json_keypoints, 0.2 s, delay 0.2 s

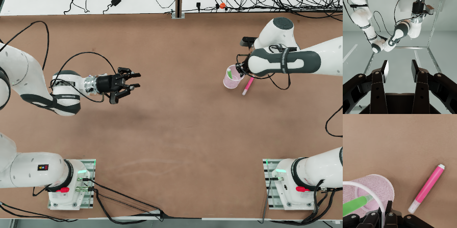R 477 -318 124, 2 9 -100, -3 -100 -9, 6. L 361 180 292, -1 -96 26, 100 -1 0, 46. Camera -48 31 1044, 33 1 -95, 0 -100 -1
{"right": {"points": [474.8, -329.2, 243.8, 477.2, -305.2, 125.5, 476.5, -331.5, 123.1]}, "left": {"points": [362.2, 295.9, 260.7, 393.7, 179.7, 292.4, 327.6, 180.6, 292.3]}}

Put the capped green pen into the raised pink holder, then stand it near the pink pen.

{"right": {"points": [477.6, -340.1, 214.5, 478.5, -317.1, 96.3, 478.3, -337.2, 94.1]}, "left": {"points": [362.2, 295.9, 260.9, 393.4, 179.7, 292.6, 327.8, 180.6, 292.5]}}
